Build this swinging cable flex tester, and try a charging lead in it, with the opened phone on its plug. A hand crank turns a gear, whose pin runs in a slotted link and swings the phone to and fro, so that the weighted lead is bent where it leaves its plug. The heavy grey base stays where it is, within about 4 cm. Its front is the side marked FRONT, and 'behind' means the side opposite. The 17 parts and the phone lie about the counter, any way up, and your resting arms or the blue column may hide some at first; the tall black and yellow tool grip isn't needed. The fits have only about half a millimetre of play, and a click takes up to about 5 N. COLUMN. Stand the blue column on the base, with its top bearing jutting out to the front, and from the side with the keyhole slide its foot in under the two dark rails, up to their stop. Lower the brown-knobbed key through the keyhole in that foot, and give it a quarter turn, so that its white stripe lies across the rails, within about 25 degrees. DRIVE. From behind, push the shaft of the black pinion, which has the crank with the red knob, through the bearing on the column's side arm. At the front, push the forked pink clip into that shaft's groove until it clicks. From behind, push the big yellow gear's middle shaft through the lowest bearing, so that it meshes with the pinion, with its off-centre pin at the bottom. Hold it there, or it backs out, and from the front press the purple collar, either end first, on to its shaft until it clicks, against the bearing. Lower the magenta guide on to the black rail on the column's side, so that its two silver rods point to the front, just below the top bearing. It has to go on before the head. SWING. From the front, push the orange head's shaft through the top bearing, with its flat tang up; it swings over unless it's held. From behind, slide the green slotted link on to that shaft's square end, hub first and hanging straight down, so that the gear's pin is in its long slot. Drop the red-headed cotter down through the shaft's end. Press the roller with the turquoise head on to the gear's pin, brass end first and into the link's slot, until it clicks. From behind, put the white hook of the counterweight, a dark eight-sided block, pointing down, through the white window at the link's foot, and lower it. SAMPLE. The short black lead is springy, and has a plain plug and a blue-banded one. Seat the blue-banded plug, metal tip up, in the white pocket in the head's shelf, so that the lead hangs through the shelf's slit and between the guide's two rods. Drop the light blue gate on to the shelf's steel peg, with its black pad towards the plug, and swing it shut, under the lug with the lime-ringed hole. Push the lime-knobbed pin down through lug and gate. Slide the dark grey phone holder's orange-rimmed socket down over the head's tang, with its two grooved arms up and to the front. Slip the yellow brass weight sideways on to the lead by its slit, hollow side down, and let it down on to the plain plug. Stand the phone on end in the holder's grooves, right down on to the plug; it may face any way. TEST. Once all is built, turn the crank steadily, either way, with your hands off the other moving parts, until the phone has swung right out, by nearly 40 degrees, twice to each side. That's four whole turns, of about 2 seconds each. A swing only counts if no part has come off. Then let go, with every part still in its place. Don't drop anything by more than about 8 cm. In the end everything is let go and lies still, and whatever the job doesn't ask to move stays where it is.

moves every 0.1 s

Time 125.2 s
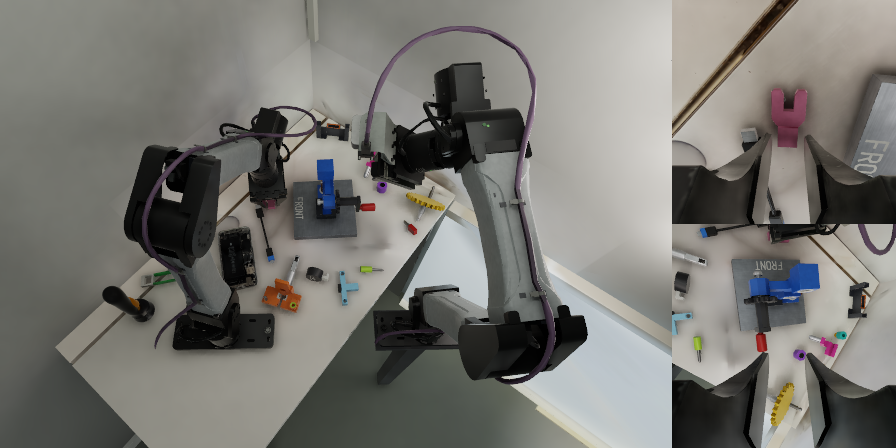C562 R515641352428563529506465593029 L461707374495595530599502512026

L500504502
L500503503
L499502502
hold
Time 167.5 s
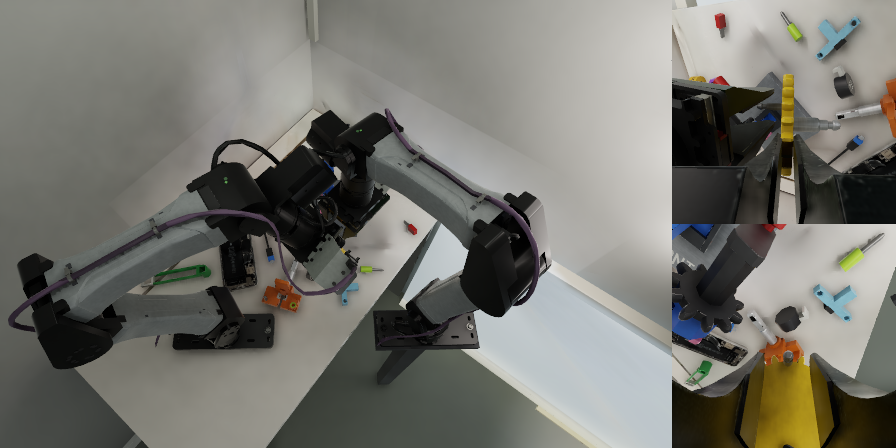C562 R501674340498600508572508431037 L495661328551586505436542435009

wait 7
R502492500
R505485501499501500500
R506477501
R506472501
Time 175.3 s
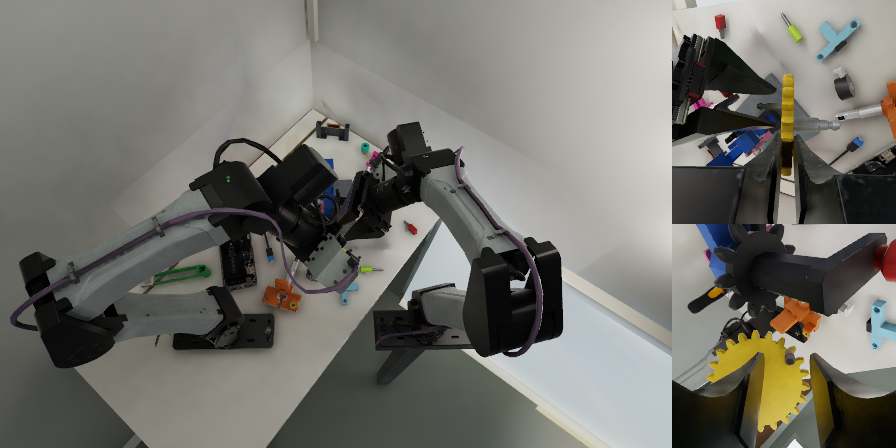C562 R500675340429570505567570476028 L495661328551586504436541435009

R501502503500501499463
R501501502500501499481
R499500501500500500493
R500500501500500500493
R500500501500500500493
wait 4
L500500499500500500514
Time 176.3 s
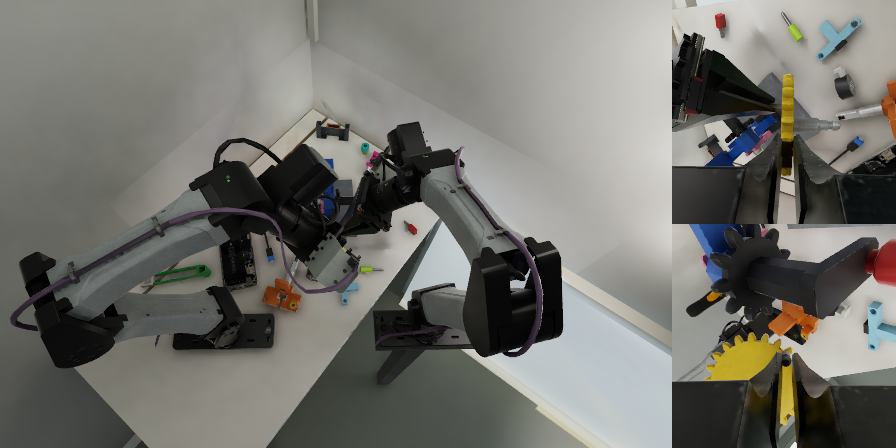C562 R500675340430571506568569476008 L495661328551586504436541435009

L500500499500500500512
L500500499500500500510
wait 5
L497498499
L496494498
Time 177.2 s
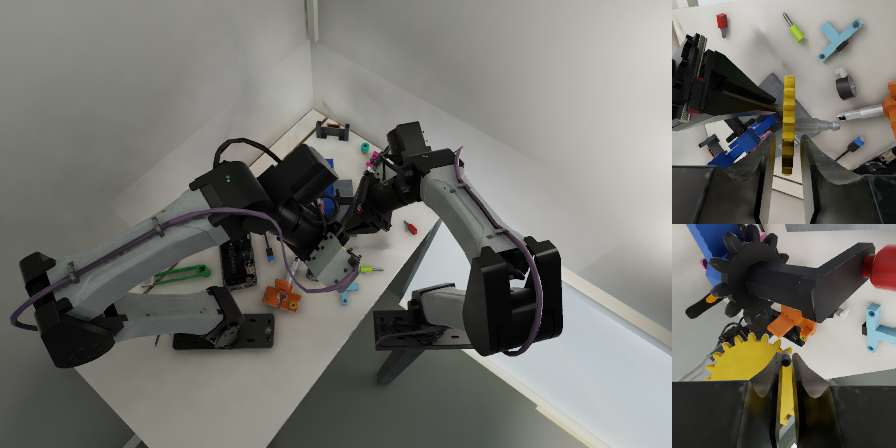C562 R501675341430572506569569476008 L496661328552586505437542435020

L492484496
L487476493
L482470497500499500500
L480465502500497498500
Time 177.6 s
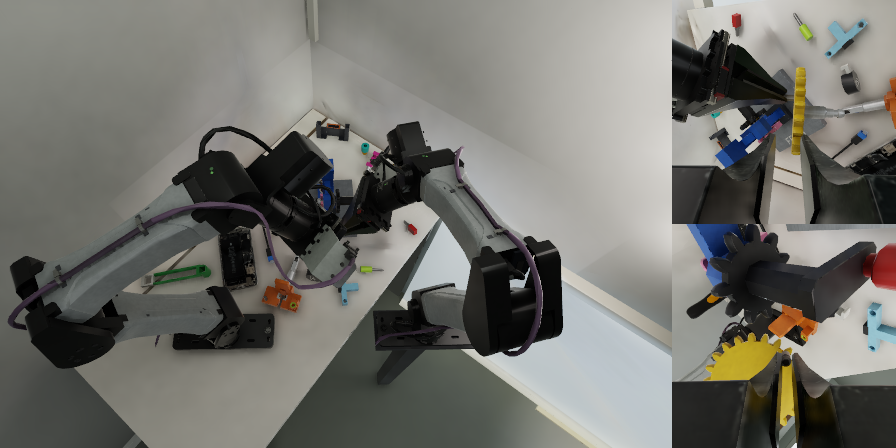C562 R500675341430571506568569475008 L494652328555584507439545434021

L483471515500494496500
L486479523500494495500
L491489523499496495500
R503495500502501501493 L498491526497495494526
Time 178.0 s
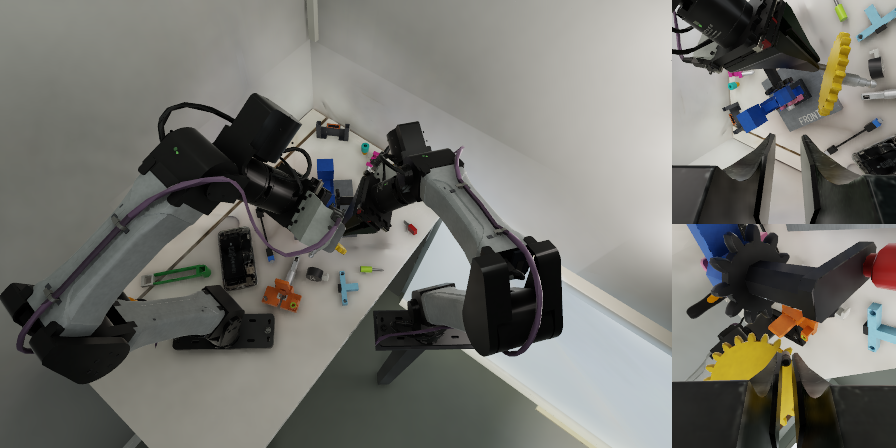C562 R500675341430571506568569475008 L490643337560578516452551428026

R506491500504501502493 L504490530495494492526
R507490499504501502493 L506490527495495492515
R513479498510503504493 L511488530494493490500
R518469497515504505493 L515486532492491489500
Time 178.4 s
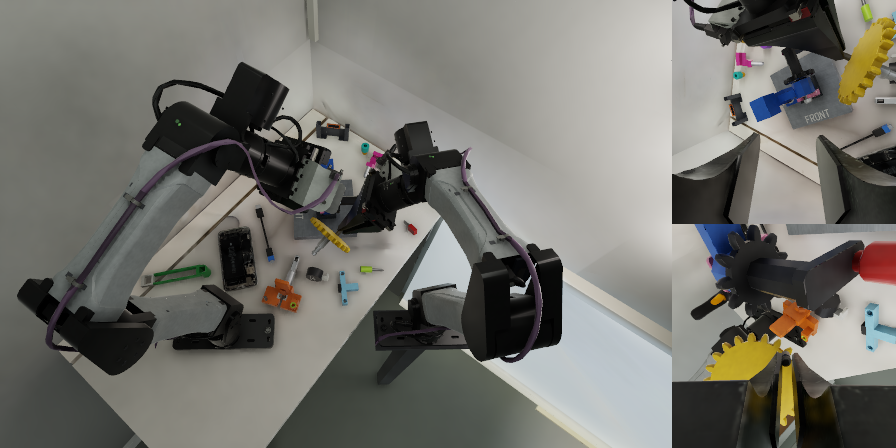C562 R503673342429570511566571476008 L490640347564575518464549421046

R515472496514503504493 L513489526494493491500
R514468493515502503493 L515492528491490491500
R515465491516502502493 L517493529489488491500
R513469493514502502493 L516493526490489492500
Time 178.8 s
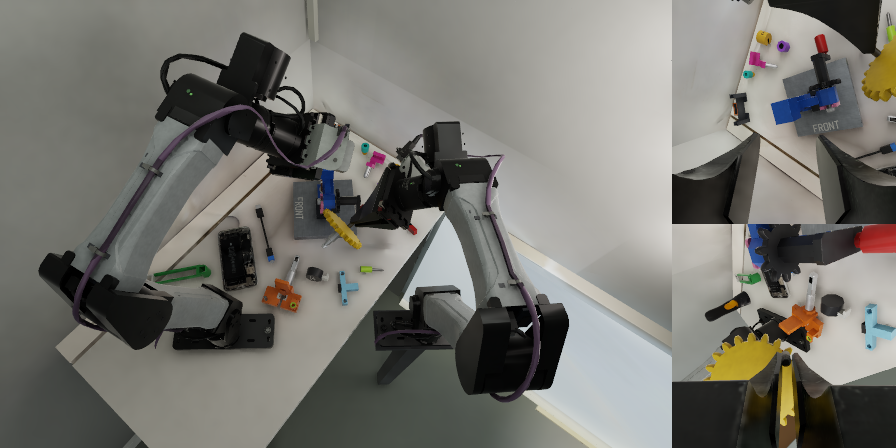C562 R509664341428565526563576482008 L493637356568571519478545414046

R507463488516501501493 L518497528489488493500
R500462484515500500493 L520499528487487493500
R499467486512500500493 L517498525489488494500
R494468486511501500493 L522505526487486495500
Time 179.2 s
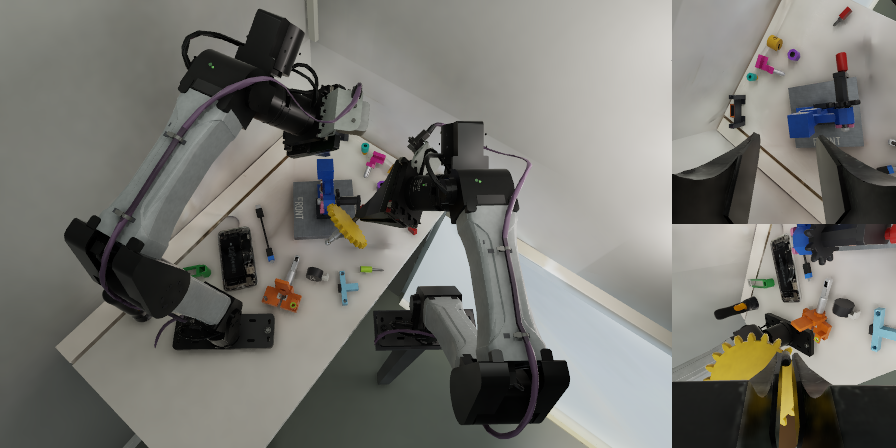C562 R510653338428559536562578494008 L498637365569569520491536407046

R490471486509502501493 L525509526485484495500
R490477489506503501493 L531515529484481496500
R495482495505505501493 L533523530483480497500
R500489503503506500493 L524519521488484499500
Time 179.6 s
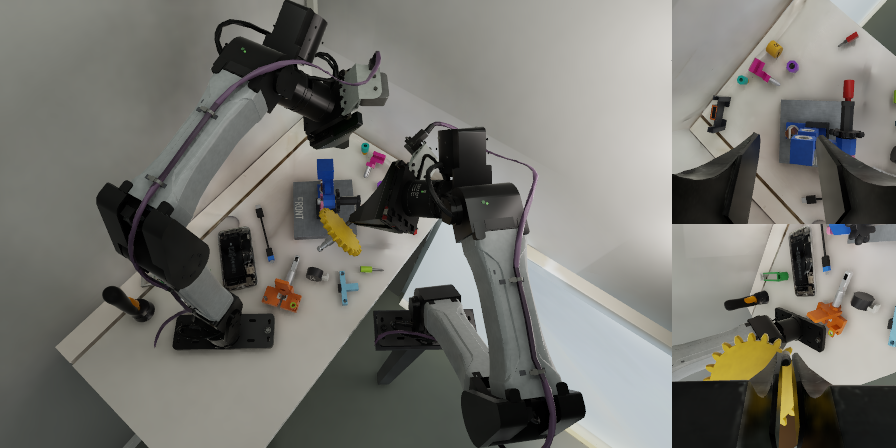C562 R507647333426556538560580499008 L506642373569570520508520402046

R502494506503505500493 L522521520491483500500
R502495507503504499493 L523524520492482500500
R502495507504504499493 L522524518493484500500
R502495507504503499493 L522535518493483501500
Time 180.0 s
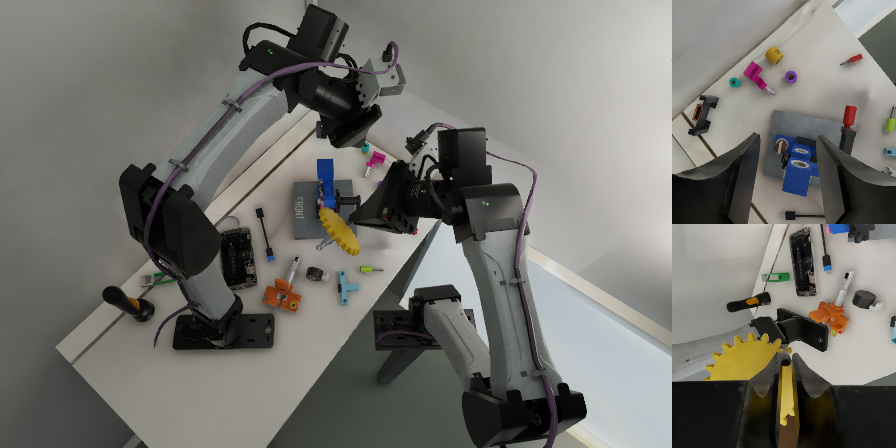C562 R507647333427556538560580497008 L512646377567570523523511403046

R502495507505503499493 L520543517493481502500
R502495506505502499493 L520546516493481503500
R501495505505502499493 L520550516495481502500
R501495503504501500493 L519551516496480502500
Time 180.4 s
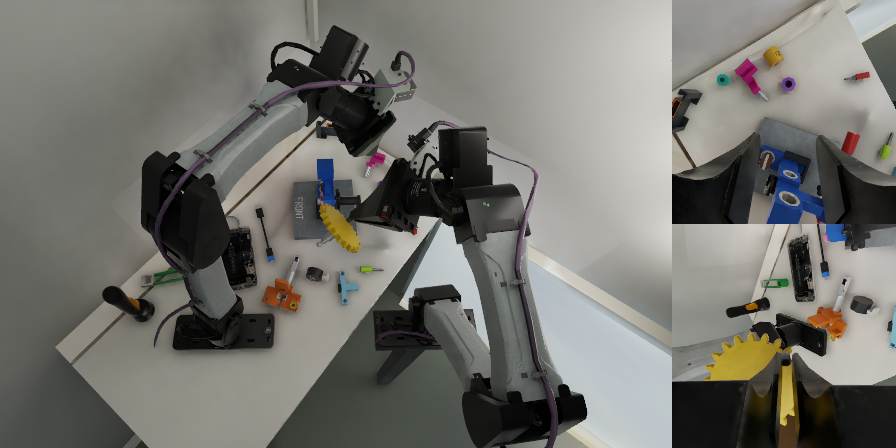C562 R507646334428556541560580497008 L518658380563573528538503407046

R500497502 L518553515497480501500
L514538514500484501500
L512539513501485500500
L512541512502484500500
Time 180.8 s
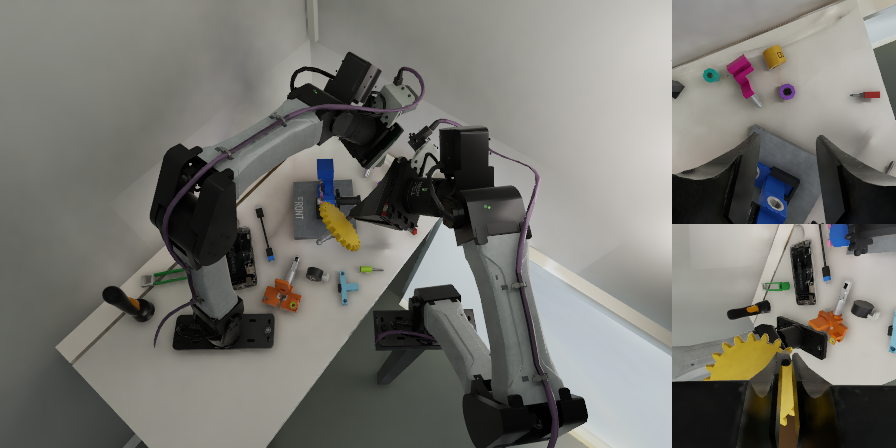C562 R507645334428555542560580499008 L522669381559573534551500414046

L514549511502483500500
L511542510501486501500
L509539510502486500500
L507533511504487499500
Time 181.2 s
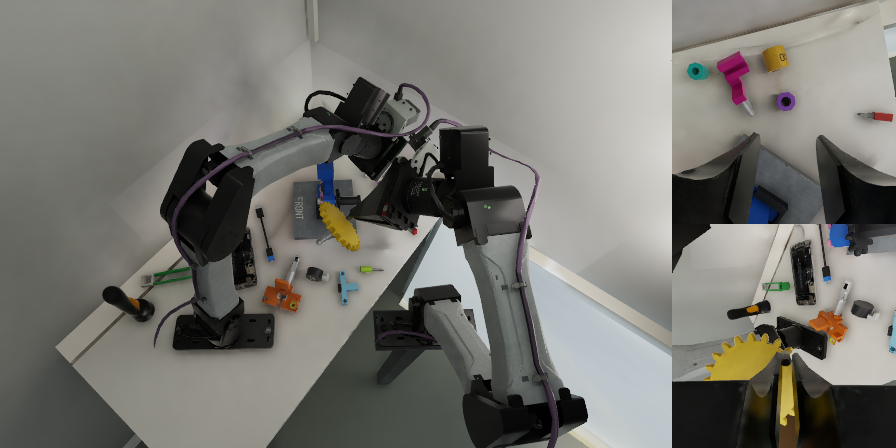C562 R507645334428555542560580499008 L525680383555573540560498420046

L507534509504488500500
L506533507503489501500
L505530506503490501500
L502524505503492501500
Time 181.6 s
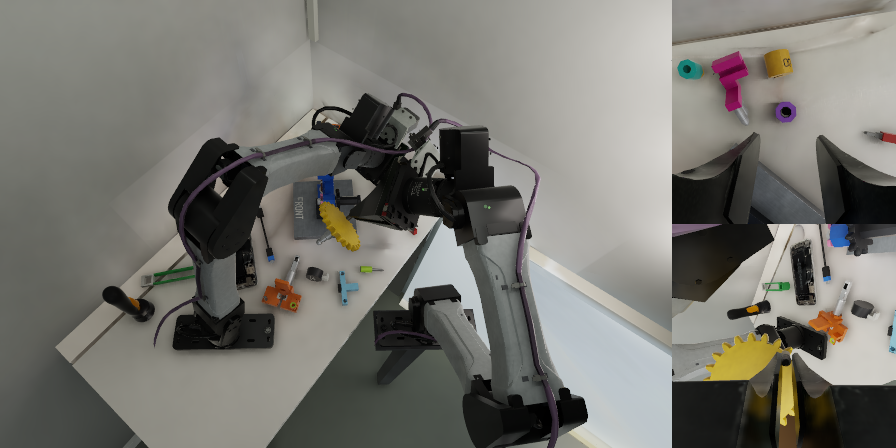C562 R507645334428555542560580499008 L527686384553572546567498426046

L501522505503493501500
L501521504503494502500
L500523503502494502500
L500524501502495503500
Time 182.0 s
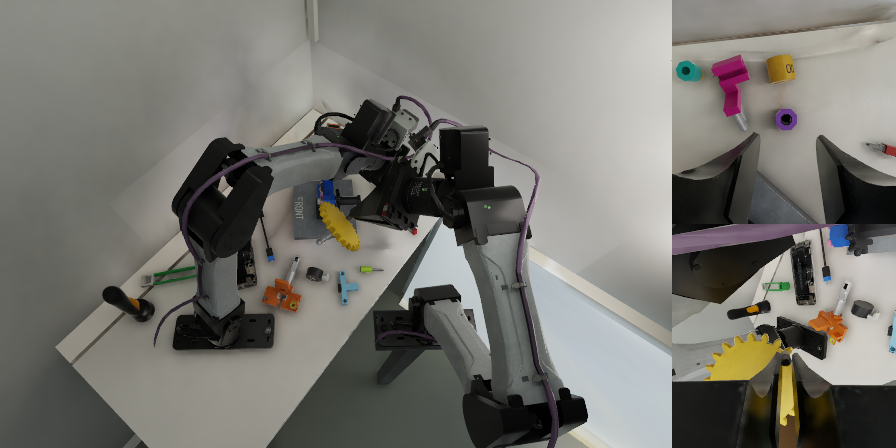C562 R507645334428555542560580499008 L528689385552570549570498428046

L499525501502495503500
L499523501502495503500
L498520501502496503500
L497517501501497503500
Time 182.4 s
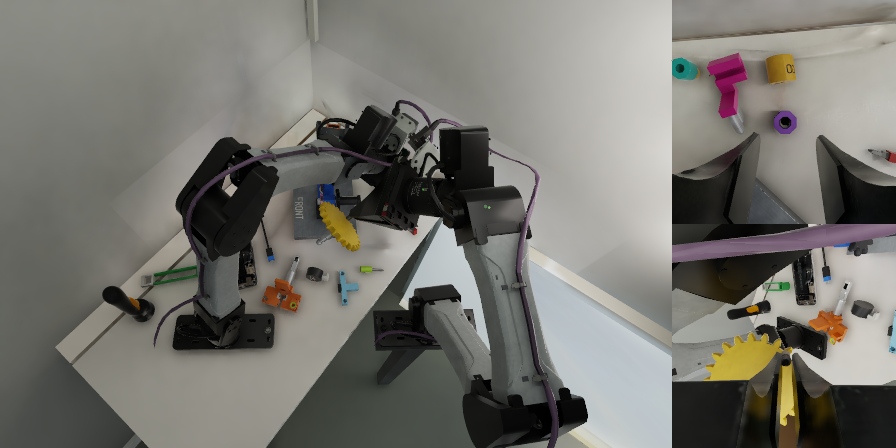C562 R507645334428555542560580499008 L528691385551570550571498430046

L497516501501497503500
L497516500501498504500
L496516500501498504500
L496514499501498504500
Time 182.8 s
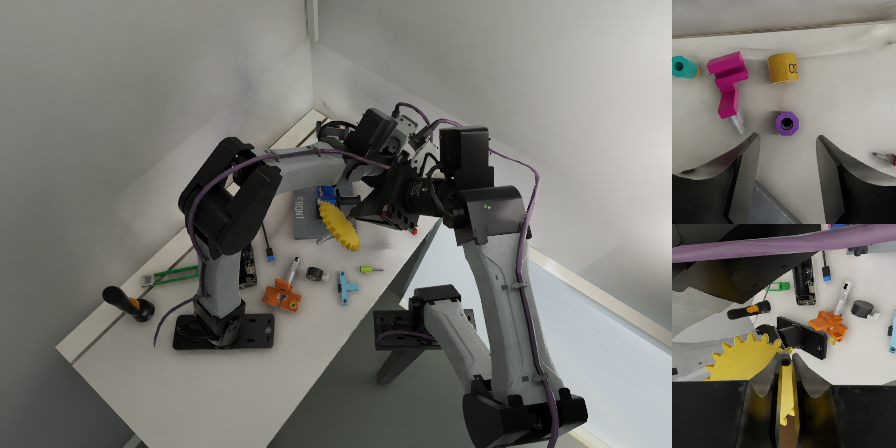C562 R507645334428555542560580499008 L528694385549570551572500431046

L497509499
L499502501
L500499502
hold
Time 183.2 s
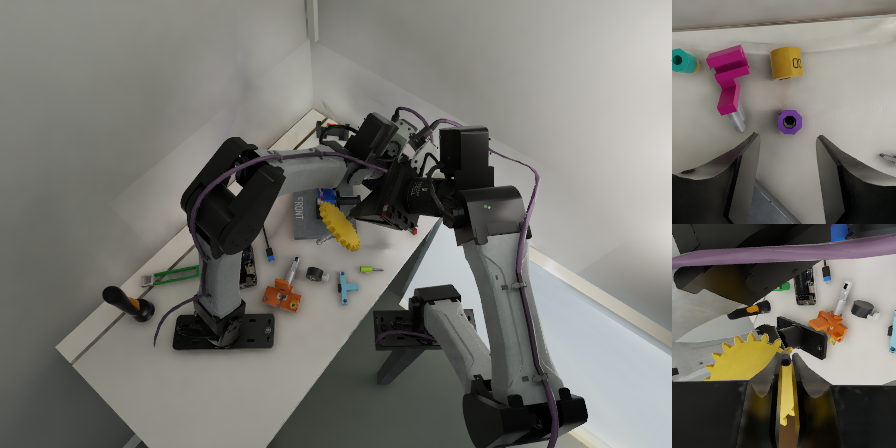C562 R507645334428555542560580499008 L527695385547571552573502432046

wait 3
L501503500499501501500
L501507501498501501500
L503513502497500502500
L505515504497500502500
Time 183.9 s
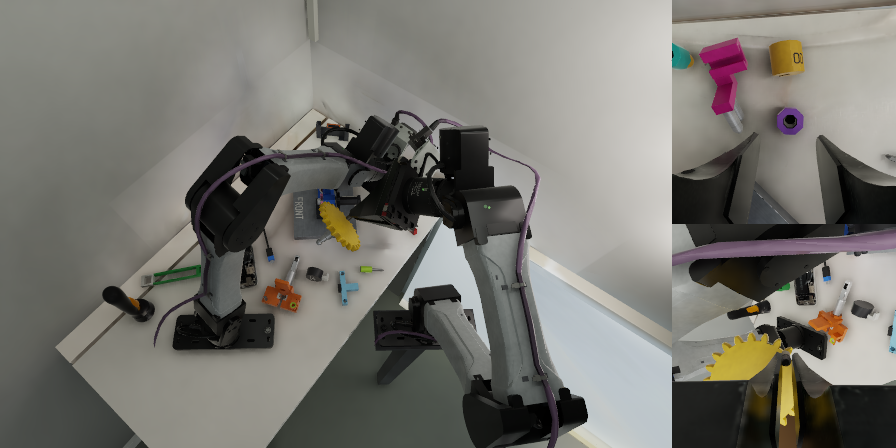C562 R507645334428555542560580499008 L527699384546573551573502432046

L507510505
L509503507
L510498508501500498500
L511497509
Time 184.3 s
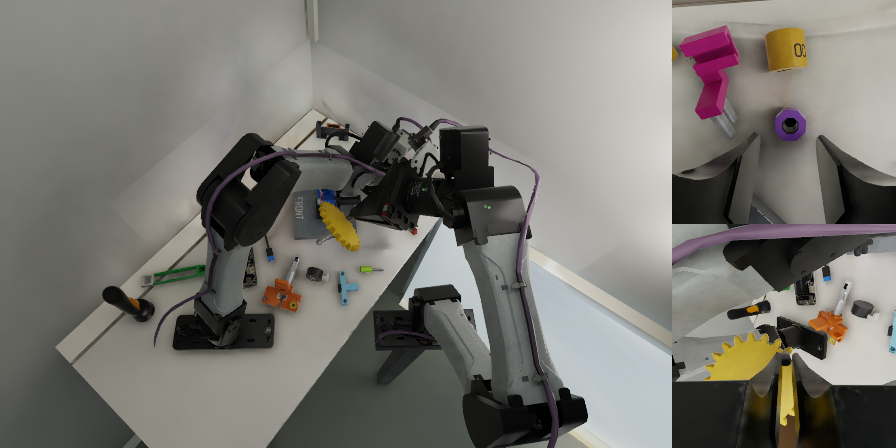C562 R507645334428555542560580499008 L527704385544576549573502432046

L510496508
L509497507
L509497507
L509497507
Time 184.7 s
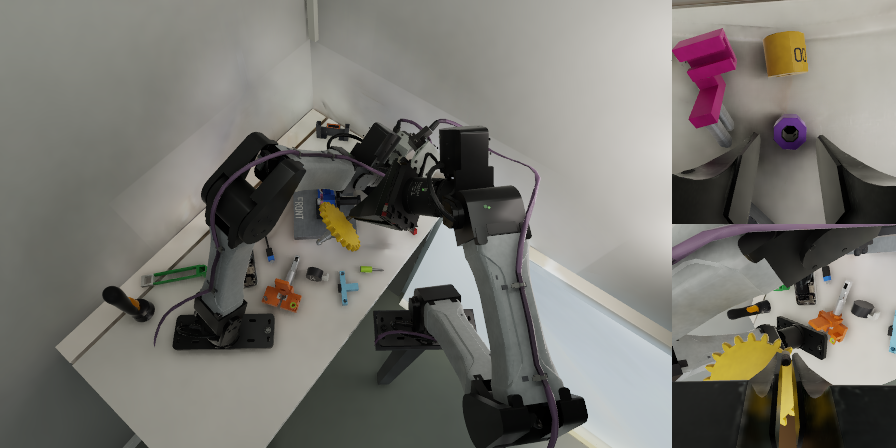C562 R507645334428555542560580499008 L528706385544576549573502432046

L508496507
L508495507
L507495506
L506495505
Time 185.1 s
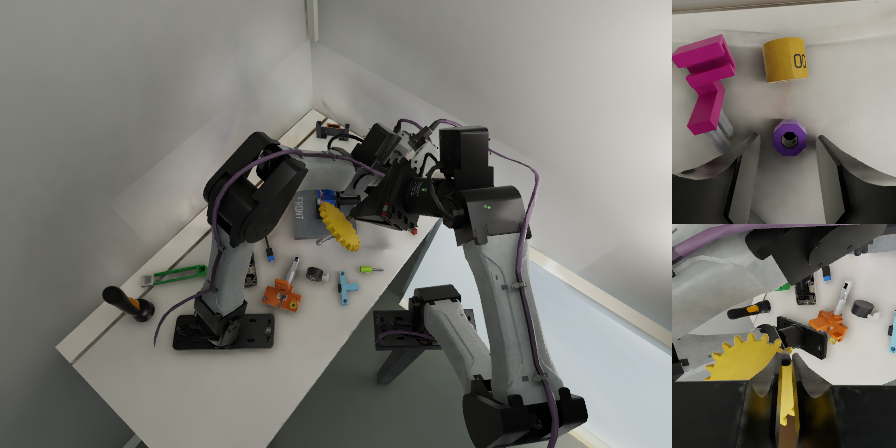C562 R507645334428555542560580499008 L528706386544575550573502432046

L505495504
L505495504
L504495503
L503496502
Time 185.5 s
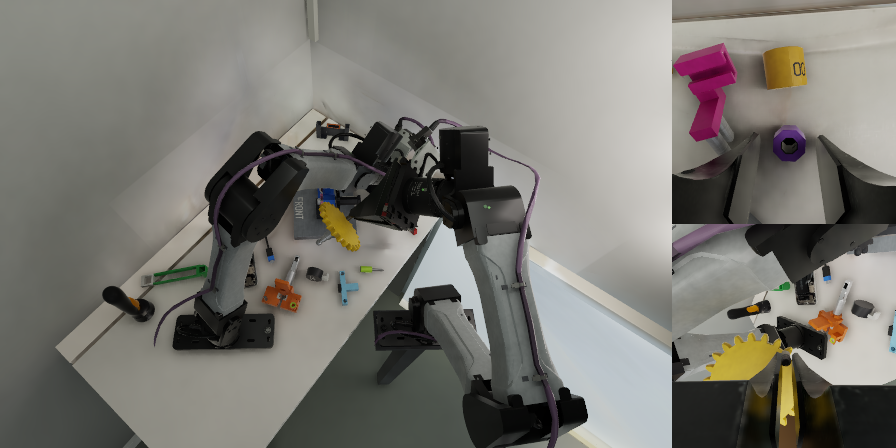C562 R507645334428555542560580499008 L529706387545574550573502432046

L502498501
hold
hold
hold
hold
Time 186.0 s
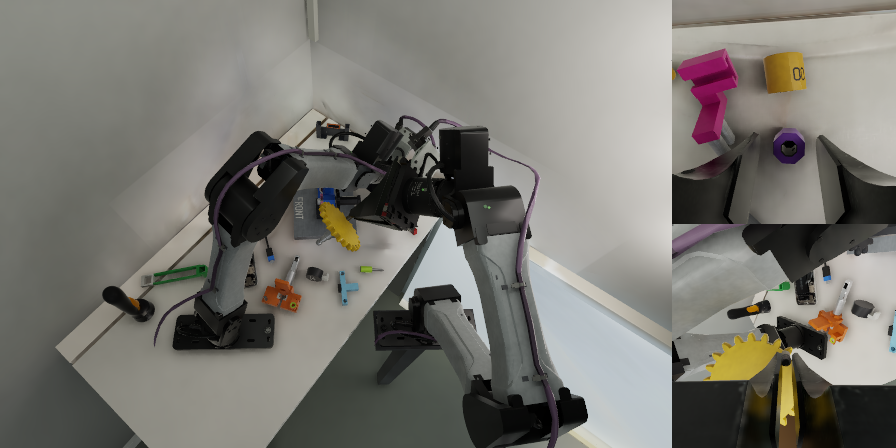C562 R507646334428555542560580499008 L530705387545573550573502432046

L499501499499501500464
L500500499499501500464
L500500499499501500479
L499500499499500501488
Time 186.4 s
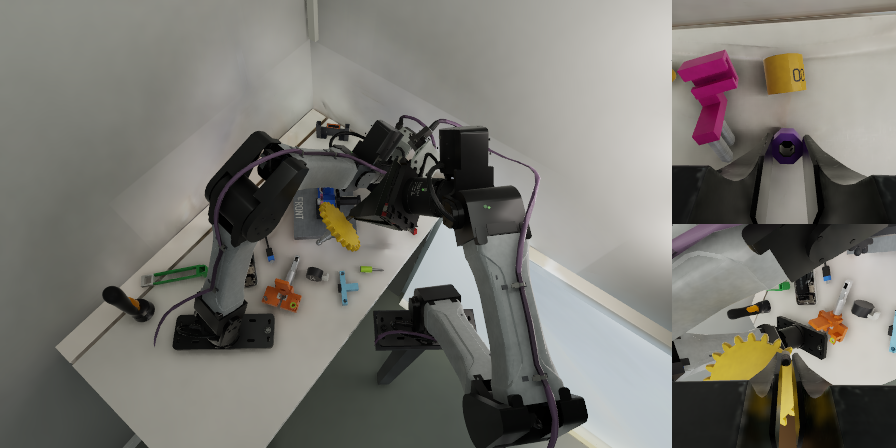C562 R507646334428555542560580499008 L530705388545573551573502432024

L499501499499500501488
L498502498499500501488
L498495498
L497488498
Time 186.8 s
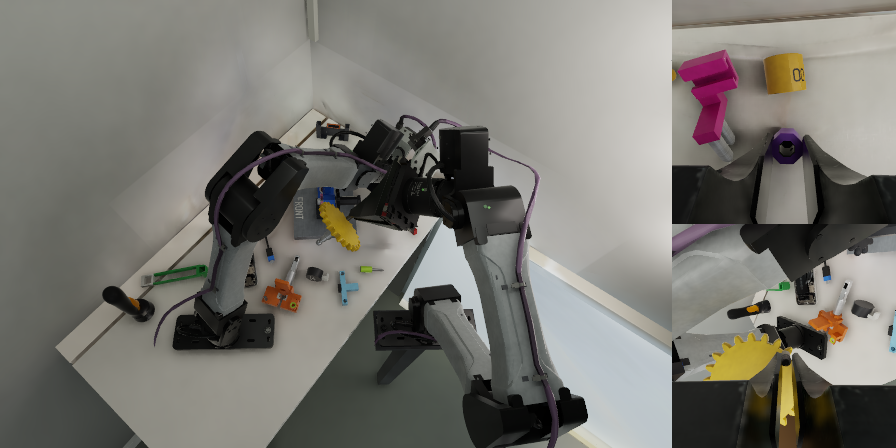C562 R507646334428555542560580499008 L530705387545574550573502432024

L498476498
L499465499
L499466500
L499470499
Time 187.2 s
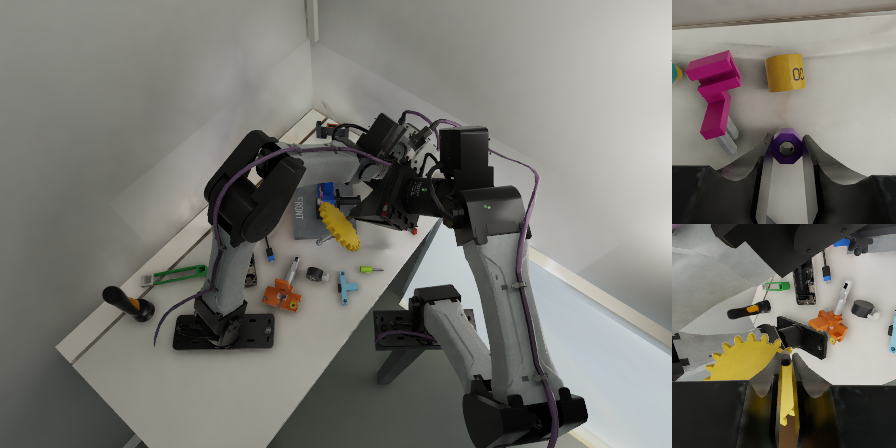C562 R507646334428555542560580499008 L530702387543576548573502432024

L499475499502500498490
L499479499502500498490
L500479500502500497490
L501479501503500497490
